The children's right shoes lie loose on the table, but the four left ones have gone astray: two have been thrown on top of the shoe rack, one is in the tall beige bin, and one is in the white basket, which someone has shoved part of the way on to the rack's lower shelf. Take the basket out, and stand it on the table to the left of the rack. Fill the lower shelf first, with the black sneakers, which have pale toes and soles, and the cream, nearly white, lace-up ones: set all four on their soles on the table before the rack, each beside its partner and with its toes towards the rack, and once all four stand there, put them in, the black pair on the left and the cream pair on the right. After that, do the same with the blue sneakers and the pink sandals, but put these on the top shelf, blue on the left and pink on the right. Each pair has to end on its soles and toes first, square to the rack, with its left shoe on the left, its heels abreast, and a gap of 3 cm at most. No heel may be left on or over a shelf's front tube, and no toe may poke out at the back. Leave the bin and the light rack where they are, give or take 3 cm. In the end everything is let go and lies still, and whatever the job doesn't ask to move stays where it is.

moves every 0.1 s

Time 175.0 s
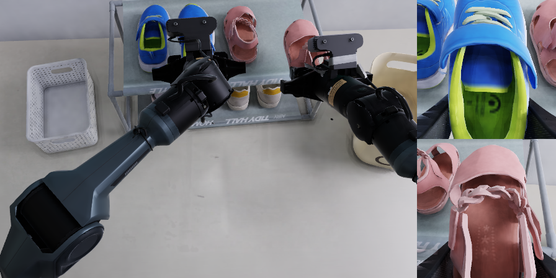C565 R547650360483562577598507516057 L493651364492571570599502510057

R489498530498503497490 L495502534500503499490
R486498536498503496490 L497505539500503498490
R490498525499502497490 L497502530500503498490
R489503525498503496490 L499507525498502498490
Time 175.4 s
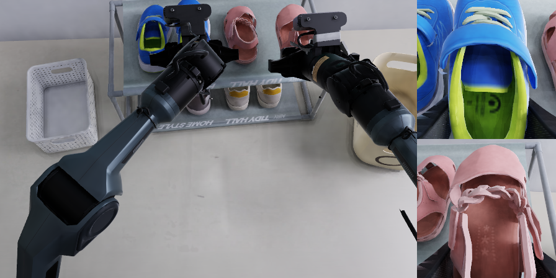C565 R544651371487564576599505513057 L491656374492573568600502509057

R486508527498503496490 L502511523496502497490
R484511530498504496490 L502515522495502497490
R488508521498503497490 L501511515495502498490
R493510516497501497490 L500502508
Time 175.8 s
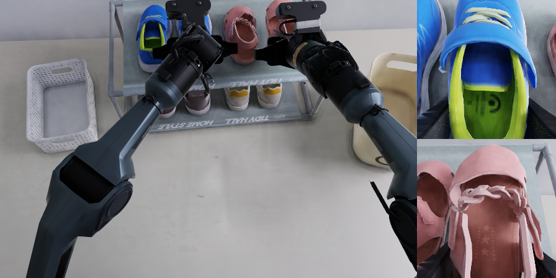C565 R539655379491566574600502510057 L492661380494577563600501508057

R497510512496500498490 L500498504
R499511511496500498490 L501498503
R501511509496500499490 L501498503
R502509508496501499490 L501498503
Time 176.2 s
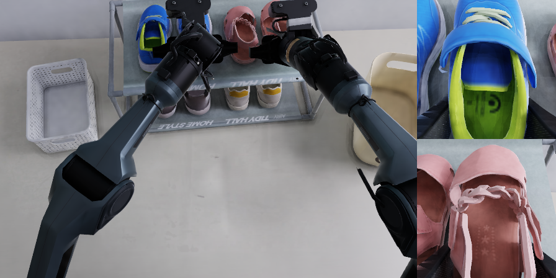C565 R538660383492570571599501510057 L492661380494578562600501507057

R502506507497501499490 L500498503
R502505506 L500498502
R502504506498500499490 L500498502
R502504506 L500498502
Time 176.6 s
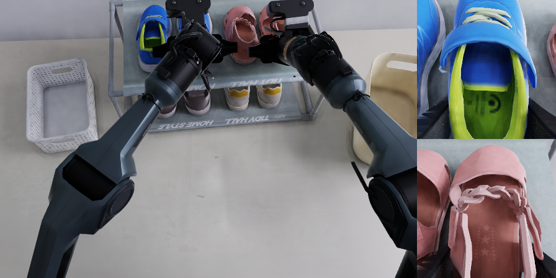C565 R538662385493571570600501510057 L492661380495578562600501507057

R502503505498500500490 L500498502
R502501503 L501498502
R502499501 L501498501
R502499500
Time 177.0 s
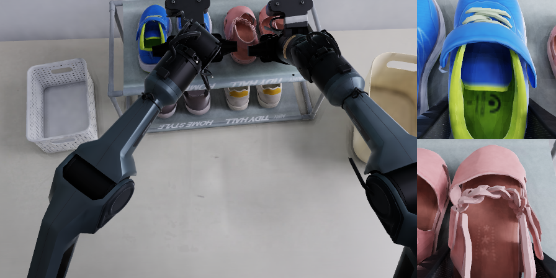C565 R538663386492572569600501510057 L492661381495578563600501507057

R503499500
R503499500
R502499500
R502499500
R502499500
hold
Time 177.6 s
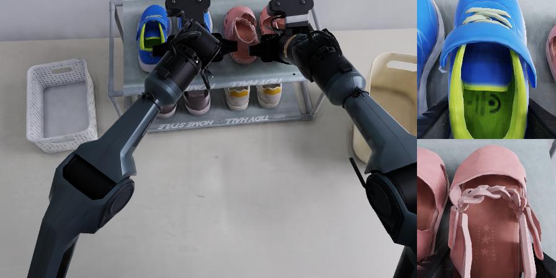C565 R538663386493573568600501510057 L492661381495578563600500507057

hold
hold
hold
R499499500500500500516 L500500499500500500516
R500499500500500500516 L500500499500500500516
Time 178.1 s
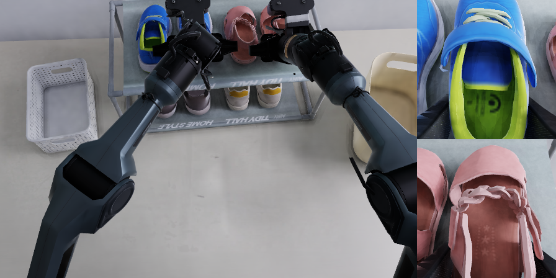C565 R538663386493573568600501510065 L492661381496578563600500507064

R500499500500500500513 L500499499500500500513
R500501500 L499500499
hold
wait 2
R501494489501500500500 L501495487502499501500
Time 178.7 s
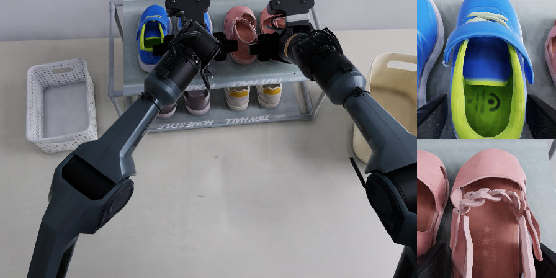C565 R538663386493573568600501510072 L491661381495577563600501507071

R503488478503500500500 L502487475504499501500
R504481468505500501500 L504480467506499500500
R502474465508500501500 L508474464507501498500
R501472465508499501500 L508475463507501498500
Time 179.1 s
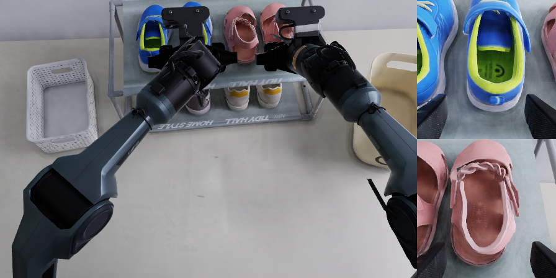C565 R541658376494570571600501508072 L491655370494574567600502508071

R508474468507500502500 L495477467505499497500
R516476471505502503500 L483480471502498496500
R523478473503504504500 L475482474501497496500
R518485482502504503500 L483488484500498497500
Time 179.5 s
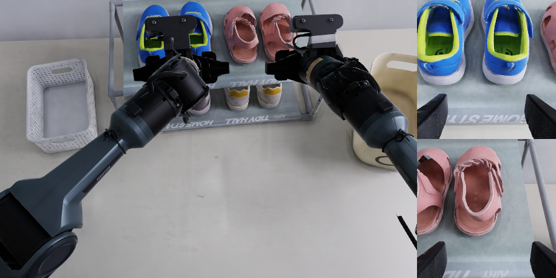C565 R545650367494566574600503506072 L486647360495572569600499508071

R519486482502504503500 L478491488500497496500
R522487479501505504500 L471493488499497495500
R528485475500506504500 L464493485499497495500
R521489481500505503500 L475494489499498496500
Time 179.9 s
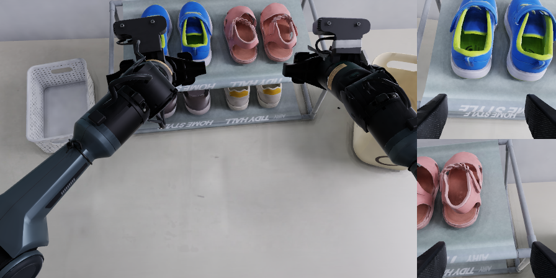C565 R552644361495565576600507501072 L475643356495572569599494513071

R511495488500503502500 L475494489500498496500
R504501494 L472495487499498495500
R502503496 L467495486499497495500
R501502497 L474496490500498496500
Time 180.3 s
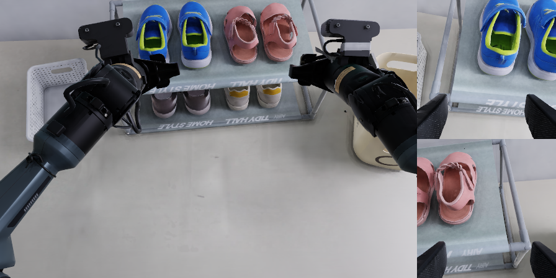C565 R553644359496565576600507499072 L465641352496573569598490516071

R501500497 L479497491500499497500
L483498492500499497500
L484499492500499497500
L486499494
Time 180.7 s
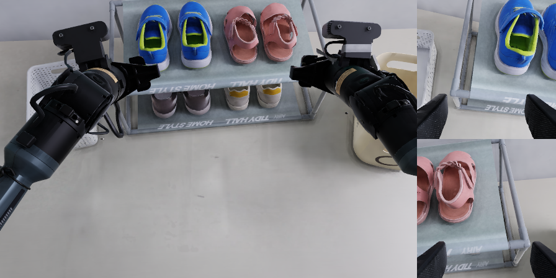C565 R553644358496565576600507499072 L458639349496572569598488518071

L489499495500499498500
L492499497
L493500497
L494500497500500498500
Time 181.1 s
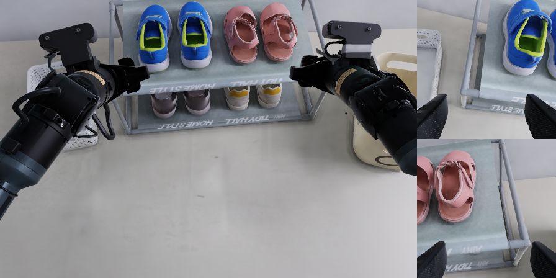C565 R553644358496565576600508499072 L454638347496572569597487519071

L494501497
L494500498
L497500499500500498500
hold
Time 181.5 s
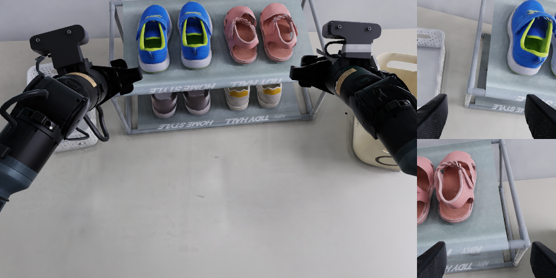C565 R553644358496565576600508499072 L452638347497572569597486519071

L501502501
L501502501
L501502501
L502501501
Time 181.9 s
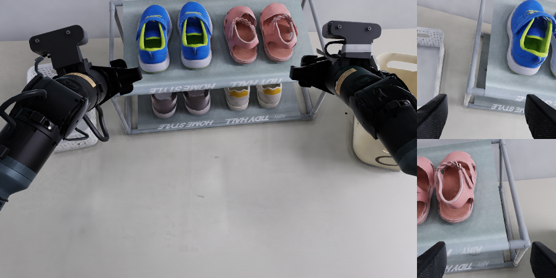C565 R553644358496565576600508499072 L452638347497572569597485519071

hold
hold
hold
hold
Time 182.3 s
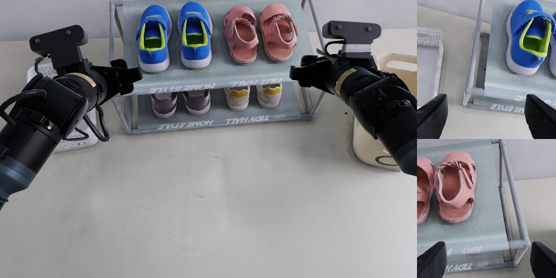C565 R553644358496565576600508499072 L452638347498572569597484519071

hold
hold
hold
hold
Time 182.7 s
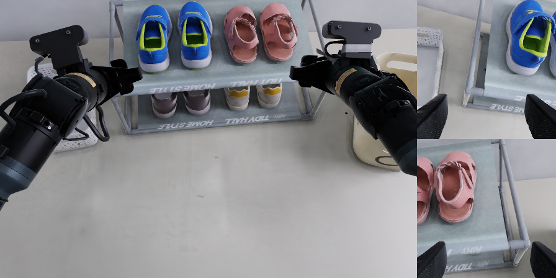C565 R553644358496565576600508499072 L452638347498572569597484519071

hold
hold
hold
hold
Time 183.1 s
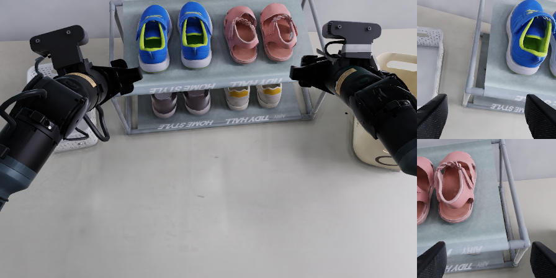C565 R553644358496565576600508499072 L452638347498572569597484519071

done
